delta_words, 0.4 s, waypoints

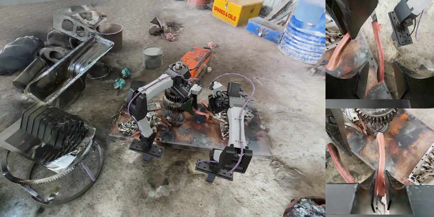R 273 727 716, -42 59 69, 86 0 51, 13. L 185 727 701, 73 48 -49, -54 -4 -84, 48. Camera 1095, 1 72 70, 100 -1 0

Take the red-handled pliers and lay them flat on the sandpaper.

R right 0 close 13 L up 3 near 1 tipright 1 close 1
